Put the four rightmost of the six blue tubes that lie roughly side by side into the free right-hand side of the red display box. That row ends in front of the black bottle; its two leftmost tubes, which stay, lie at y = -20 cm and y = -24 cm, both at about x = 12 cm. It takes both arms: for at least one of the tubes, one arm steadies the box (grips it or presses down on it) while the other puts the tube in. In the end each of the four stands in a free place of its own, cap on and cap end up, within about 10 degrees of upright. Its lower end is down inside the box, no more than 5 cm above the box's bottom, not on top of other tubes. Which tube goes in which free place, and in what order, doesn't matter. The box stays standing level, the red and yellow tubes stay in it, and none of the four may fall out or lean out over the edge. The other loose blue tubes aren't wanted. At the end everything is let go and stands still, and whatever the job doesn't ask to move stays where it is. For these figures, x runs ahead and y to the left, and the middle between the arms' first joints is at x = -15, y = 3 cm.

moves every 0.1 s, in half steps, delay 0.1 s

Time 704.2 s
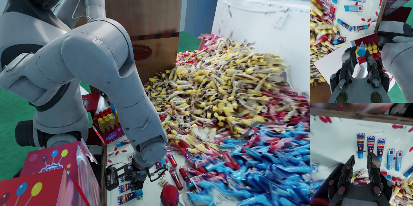C537 R480665329469595491469499595037e475530331 L449629416516595474410504457022e431506480

R499510494 L499508514
R501508494498504502500 L497508514502502496490
R502504496 L499506510
L498502504
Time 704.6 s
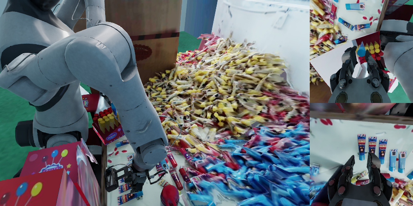C537 R480667328468594490471500596037e476531331 L449630418519595475409507458022e431506480

hold
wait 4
R498510498 L506502497
R496518498 L513504493500498500490
R492530497 L511522495
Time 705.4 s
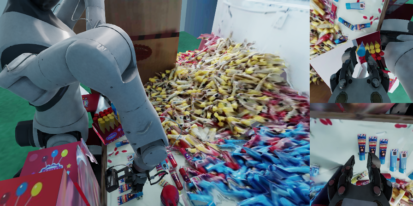C537 R479668328468594490471500596037e477533331 L451630417519595475410508458022e432507479

R490536497 L502540498
R488538497 L500558504
R490538497500498502500 L501566506
R490536497 L499568510
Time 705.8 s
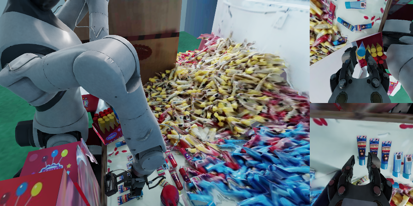C537 R478675328468594490471500596037e478538331 L451640417520595475410508458022e436513476

R492532497 L497558510
R492526497 L497548508
R496520498 L500538504e522540506
R496516498 L500532502e519538512
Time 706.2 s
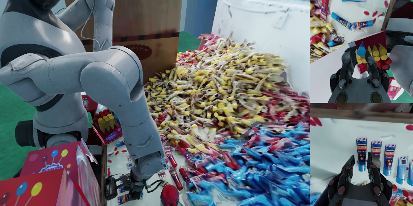C537 R476681327467594490471500596037e480543331 L451650419520595476410508458022e441520474

R498512500 L498524502
R498510500 L500520502
R500508500 L502518502
R500508500 L500516500
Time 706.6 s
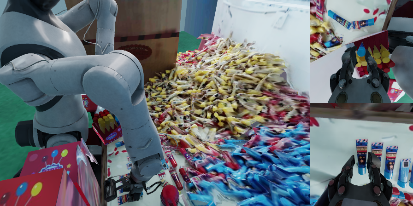C537 R476683327467594490471500596037e480545331 L451654419519595476410507458022e444525475

R500508500 L500516500e509526515
R498508500 L500516500e510528517
R498506500 L500510500
L502504500
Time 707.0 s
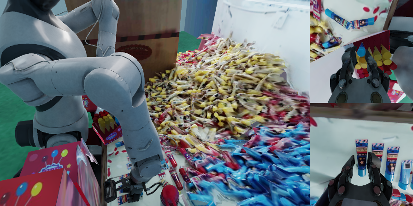C537 R476684327467594490471500596037e481546331 L451656419519595475410507458022e445529476

hold
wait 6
R500500500500500500491 L502500502
R500500500500500500491
R500500500500500500479 L502500502500500500514
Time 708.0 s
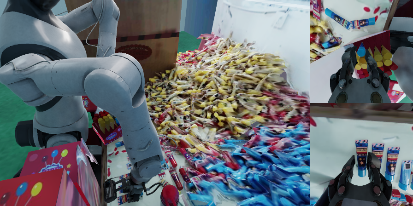C537 R476684327467594490471500596030e481547331 L451657419519595476410507457022e445529476

R500500500500500500483
R500500500500500500490 L502500500500500500496
R500500500500500500492 L502500500500500500490
R500500500500500500492 L500500500500500500492
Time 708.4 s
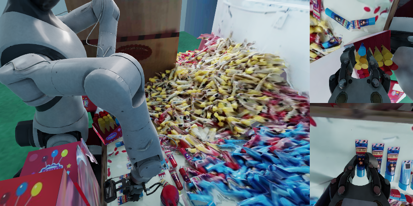C537 R476684327467594490471500596021e481546331 L451657419519595476410507457023e445529476

R500500500500500500492
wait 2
R506482501
R512464503
R517444514502496500490 L500496500e501504514
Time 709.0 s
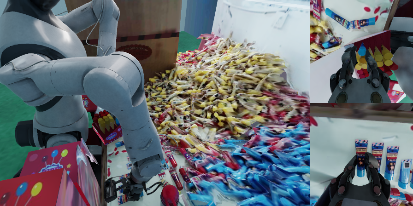C537 R477681327467594490471500596021e480543331 L451657419519595476410507457023e445529477

R516434524504492498490 L500490500e498502518
R512452519504494498490 L498492498
R505460533508490501490 L497470494500500502510
R498456548512482503490 L495448489500500502510
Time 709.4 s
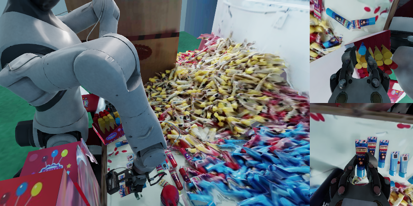C537 R479672331468594492466497594021e478535332 L451654420518595476410507457025e445528479

R497456554514480501490 L495438465493498507519
R498464548512482501490 L489446449491498513514
R496470542510486501490 L493450445491498513509
R498470542510486501490 L493454441489498515500
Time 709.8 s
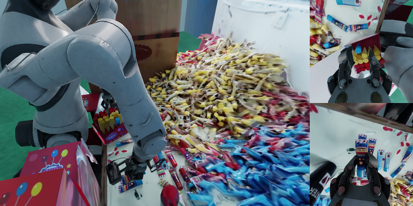C537 R479664341468595496455489589021e476529333 L448644412511596472410497456044e442523481

R496468544512484501490 L492456437488496517500
R496470544512484501490 L490458437488496517500
R496468544512484499490 L490458437488498519500
R496466548512484497490 L492456437486498523500
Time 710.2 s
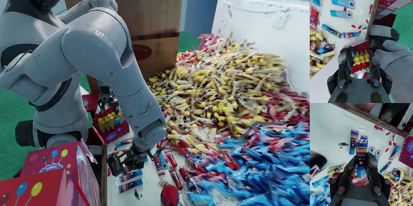C537 R478659349468595500446482582021e474524334 L446635400499594465412482455044e442524481

R496468544510488497490 L495460443488498519500
R495464550515488493490 L506458454486496523500
R495458560517486490490 L516454459483496529500
R494452566519486488490 L538456475484486527500
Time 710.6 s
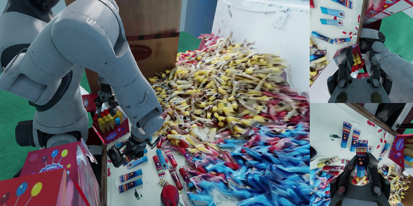C537 R477652359472596507438477575021e470519334 L446627391483588457418463457044e443527483

R494452564519486488490 L545462486484480523500
R494468540513490493490 L531476495489486513500
R494470542513490493490 L536480505489484511500
R493462554515488489490 L547474512486480517500
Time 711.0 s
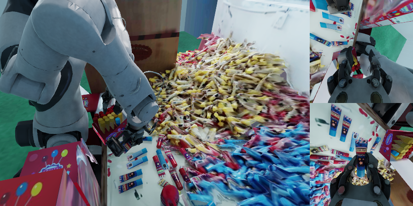C537 R477645369478597514431474568021e465513332 L453621389478582447428449452044e444531488

R494470542513492493490 L543482512491482511500
R495470538513492493490e481488484 L545486518491482511500
R494466548515490491490 L550482525489480515500
R494468544513490491490 L554484525491482511500
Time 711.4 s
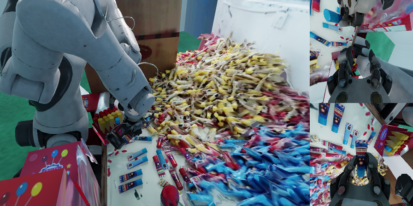C537 R476638378483596523425472560021e461511330 L463617393478575438441439447044e443534494

R496470540511490491490 L550488525491484511500
R494468542513490491490 L552486529491482513500
R494468544513492493490 L559488534491480511500
R496480526508496497490 L532494519493488507500
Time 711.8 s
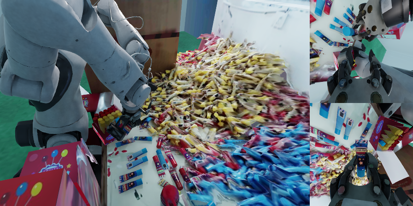C537 R476633386487595529420473553021e458508329 L473614399480570431452432445044e442537499

R496484520506496497490 L525496516495492506500
R494486520506494497490 L525494516495492508500
R494484522506494497490 L532494519495490506500
R494486518506496497490 L525496514495492506500
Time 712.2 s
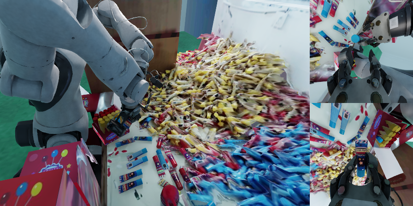C537 R475630390489594533418473550021e457507328 L478613402481567428458428444044e441539501

R497488516504496498490 L517496510496494504500
R495492512 L515496509498496504500
R497494510502498498490 L513496507498496504500
R497494508 L514496505
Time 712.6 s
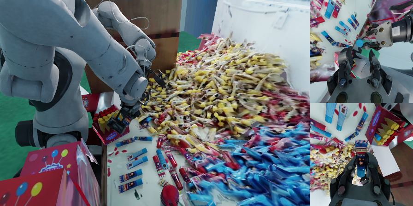C537 R475628393489593535417473548021e456507328 L481613404482565426462426444044e441540502

R497492510504498498490 L512496505498496502500
R497492510 L513494507496496504500
R495496506 L508496505
R496498502 L504498500
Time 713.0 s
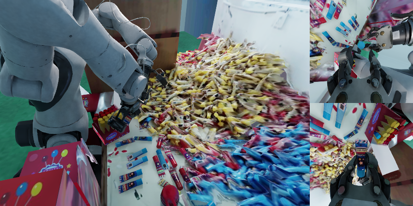C537 R475627394490593536416473547021e455507328 L483613406482564425464425445044e441541503

R496498502
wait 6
L499508490500504500500
L498514482498506502500
L494520477498506502500
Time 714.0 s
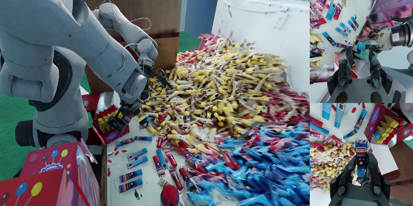C537 R475627394490593536416472547021e455507328 L483613404481563424464424446044e442543502

L494520479498504502500
L494518479
L496518480
L497512488502502498467
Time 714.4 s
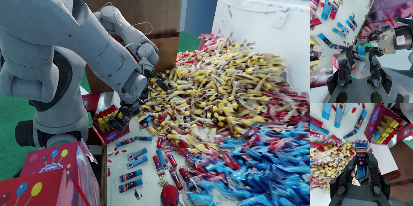C537 R475627394490593536416472547021e455507328 L482616400479561424463423448044e444545499

L498506496502502498467
L502502502500500500478
L502502502500500500489
L502502500500500500489
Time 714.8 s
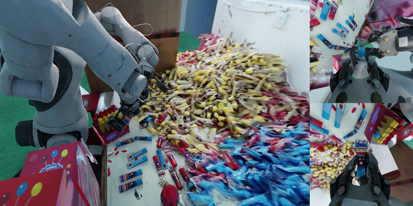C537 R475627394490593536416472547021e455507328 L482617399478561424463423448023e444546498

L502502500502500500489
R500502498500498500517
R500502500500498500517
R500500500500500500513
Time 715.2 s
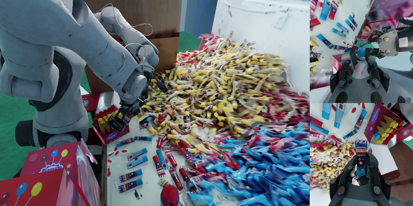C537 R474627394489593536416472546034e455507328 L482617400478562425463423448023e444546498

hold
hold
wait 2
R498484480
R496466459498502500500
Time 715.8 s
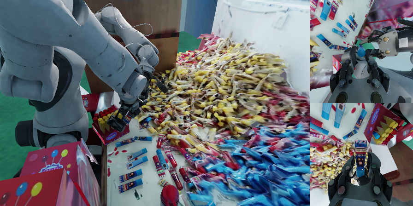C537 R474626393489593536416472546037e454506327 L482617399478562425463423448023e444545497

R505478442491508505500 L487504489503502494490
R518498433487512509500 L474508480507504489490
R524508430485514511500 L460508472507506489490
R520518432485516513500 L451512465509510485490
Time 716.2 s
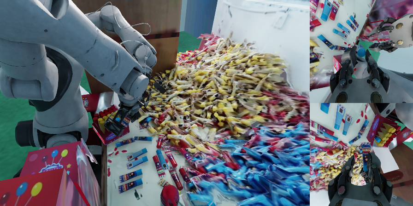C537 R476624380486595529420472554037e450505324 L479619396481566427457428445023e444543496

R518528435483516514500 L443518461514512479490
R513532443483514512500 L443516463514512481490
R509540449483516510500 L444514473514512481490
R505548446481520508500 L445516481516512479490
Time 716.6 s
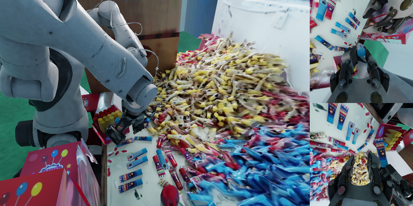C537 R479630369481596520429473565037e453506326 L469622390487575435444440442023e445537492

R502544454483516509500 L449512483514512481490
R500546458483516509500 L454512496512512481490
R500554454481520506500 L455514504514512479490
R498550460483518507500 L457512506512512483490
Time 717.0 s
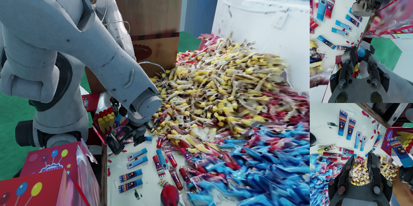C537 R480640359479597510440479577037e460510328 L460625388494583444432456441023e444531488

R496550459483518509500 L460510516512514483490
R498556458481520508500 L465512533512516479490
R495552461485516507500 L465510531510514483490
R495554463485516507500 L470510543510514483490
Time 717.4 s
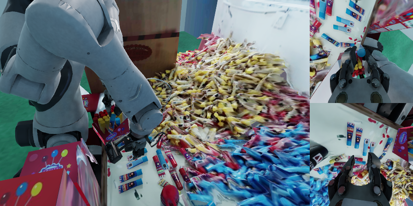C537 R480649351475597502451486586037e467517331 L453628393500587451421470446023e442525487

R495558461483520507500 L475508556512514479490
R495554465483518507500 L477508558512512483490
R494544473488512505500 L482504549507510487490
R496534480491510505500 L490502543505508488490
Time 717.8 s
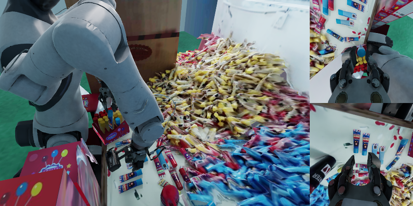C537 R480659344472596494462494592037e473524333 L449629403507590457414484452023e439520489

R497528484494508503500 L491502537505506492490
R499522488494508503500 L493502530505504494490
R499518492496506502500 L496502524503504494490
R499516492496504502500 L496500518502504496490
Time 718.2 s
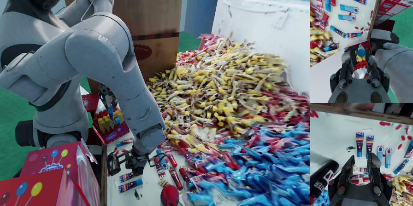C537 R479664342469595492467497594037e476528334 L447630409510591460411490455023e436517491

R499514494 L497500516502502496490
R499512494498504502500 L497500516
R499510494496504502500 L495500516502502498490
R499510494 L497500514502502496490
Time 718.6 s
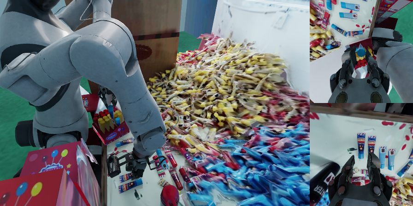C537 R479666340469594490469500595037e477530334 L447630412511591461410493456023e435516492

R498508496498502502500e503510492 L497500510
R498504498 L497500506
hold
hold
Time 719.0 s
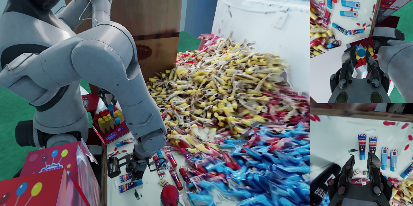C537 R479667340468594490470500595037e477532334 L446631413512592462410494457023e435515492

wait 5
R498512500 L498518498
R494524499 L496538498
R490538497 L494560499502502498490
R488544495 L496570500504502496490
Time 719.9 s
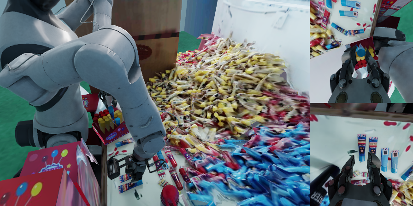C537 R478671340468594490470500595037e478535334 L447636413514591462410496457023e437519490

R492530495 L494546499
R494526497 L496540498
R496528500 L503540494502500498490
R492528497 L500544496
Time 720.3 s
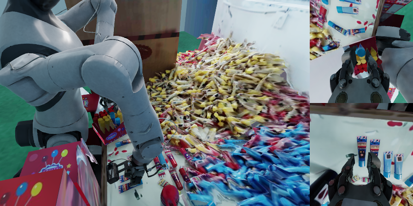C537 R476677339468594490470500595037e480540334 L447645413516592464410498457023e442525486

R496520498 L497530494
R498516498 L500524498
R498516500 L498522498
R498516500 L498522500
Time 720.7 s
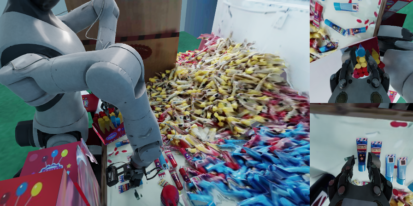C537 R475680339467594490470500595037e481543334 L447650413516592464410498457023e444529483

R500514498 L498520498
R500512498 L498518498
R498512500 L498516498
R498512500 L498516500
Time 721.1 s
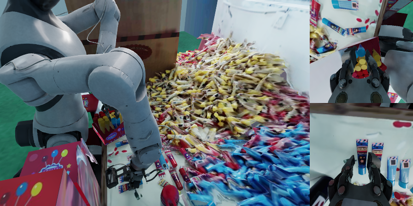C537 R475683338467594489470500595037e482546334 L447654413515592464410498457023e445532482

R500510500 L498514500
R502506500 L498508498
L498502498
hold
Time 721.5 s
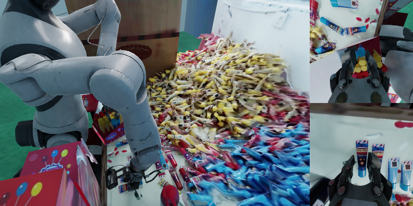C537 R475684338467594489470500595037e482547335 L447655413515592464410498457023e446533482

hold
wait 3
R500500500500500500476 L498502498500500500514
R500500500500500500476 L500500498
R500500500500500500484 L500500500500500500496
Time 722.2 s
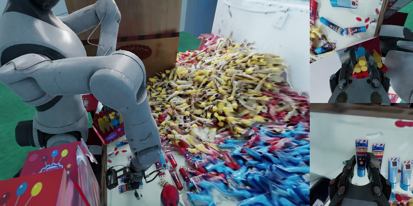C537 R475684338468594490470500595022e482547335 L447655412515592464410498457033e446533482

R500500500500500500492 L500500500500500500490
R500500500500500500492 L500500500500500500493
R500500500500500500492
hold
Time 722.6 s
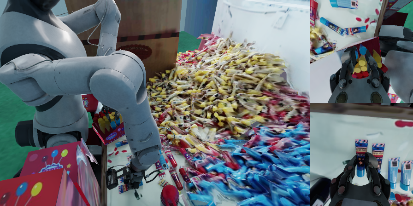C537 R475684338468594490470500595022e482547335 L447655412515592464410498457024e446533482

hold
R506478503
R514458505
R517440514504496498490 L500496500
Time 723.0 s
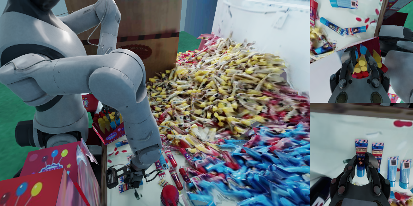C537 R476681339468594490470500595022e481543334 L447655412515592464410498457024e446533482

R514432521508492497490 L500492500
R509444517506494499490 L500492500
R503446528510488497490 L500468498500498502509
R498442542516480495490 L499444494498498502509
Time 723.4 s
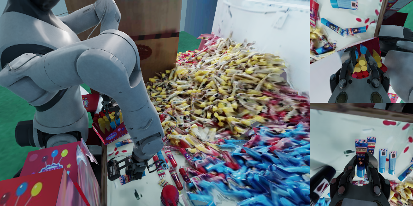C537 R478669343470595494464495593022e477533333 L446653412514592464410498457026e445531483

R495436550521478494490 L509422463489498511518
R496438548521478494490 L516416437482496522513
R494448544516482495490 L530424432480492518508
R494456540512484495490 L526438440482492516500
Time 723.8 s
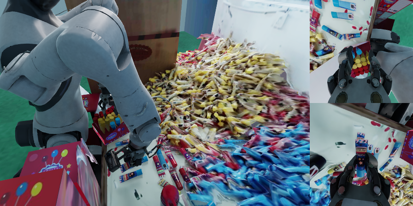C537 R477658353473596503451484585022e472524331 L448638402504589456412482456043e442526487

R495460538512484495490 L519446445484494519500
R498474524508490497490 L515466465489496511500
R497468534512488497490 L523462468487496515500
R491452551519482494490 L526448460480494524500
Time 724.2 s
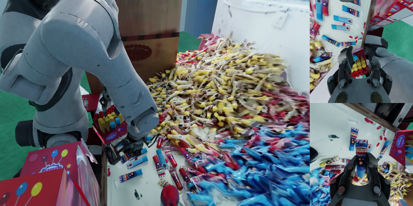C537 R476652359475596508443479579022e467518330 L450630394494585448416468456043e442527489

R490440563521482490490 L551438467476488526500
R490440565523482490490 L554446485477488528500
R490444563523484490490 L560458503482484526500
R490448561521486490490 L559466513484482523500
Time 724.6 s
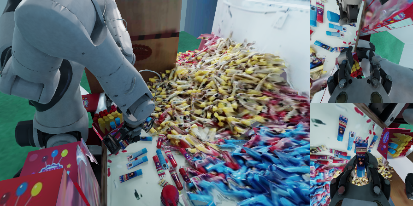C537 R474641372480596520432472567022e461512328 L460619390483574434428445457043e442532494

R492462545515488493490 L545476516488486517500
R492462543515488493490 L546480524490486517500
R492460547517488491490 L549480531488486519500
R490462545515488493490 L553482533488484517500
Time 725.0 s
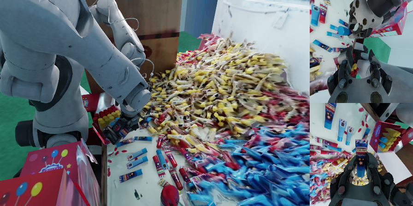C537 R473633382483594529425468558022e457509325 L469614394481566427440433456043e442536499

R491470535511490495490 L543488530491488513500
R493476528509494495490 L532492525493492511500
R494482524508494497490 L528494521495492510500
R494484520506496499490 L523494516495494508500
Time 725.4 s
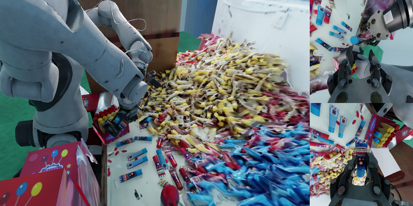C537 R472628388484592534421467552021e454508324 L476612399480560423450426455043e441540502

R497488516504496498490 L519494514495496506500
R497490512504496498490 L515496511498496504500
R495492512e495504488 L513496511498496504500
R495492512504498498490 L511496511498496504500
